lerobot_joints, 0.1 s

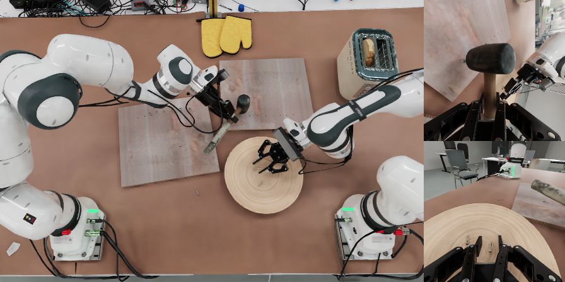R joints 133 -62 -115 -163 8 178 -119, 169 -155 48, -39 75 -54, 87 50 7, 38. L joints -28 37 -20 -106 -61 131 37, 340 -60 108, -47 -67 -58, -32 -48 82, 26. Camera -97 -4 1034, 36 3 -93, -1 -100 -3
{"right_j1.pos": 133.2, "right_j2.pos": -61.6, "right_j3.pos": -115.3, "right_j4.pos": -163.0, "right_j5.pos": 7.8, "right_j6.pos": 177.8, "right_j7.pos": -119.3, "right_grip.pos": 42, "left_j1.pos": -28.4, "left_j2.pos": 36.6, "left_j3.pos": -19.6, "left_j4.pos": -106.1, "left_j5.pos": -61.1, "left_j6.pos": 130.6, "left_j7.pos": 37.0, "left_grip.pos": 29}

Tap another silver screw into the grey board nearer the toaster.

{"right_j1.pos": 132.4, "right_j2.pos": -62.8, "right_j3.pos": -116.0, "right_j4.pos": -163.5, "right_j5.pos": 7.7, "right_j6.pos": 179.2, "right_j7.pos": -120.0, "right_grip.pos": 38, "left_j1.pos": -28.4, "left_j2.pos": 36.6, "left_j3.pos": -19.6, "left_j4.pos": -106.1, "left_j5.pos": -61.1, "left_j6.pos": 130.6, "left_j7.pos": 37.0, "left_grip.pos": 0}
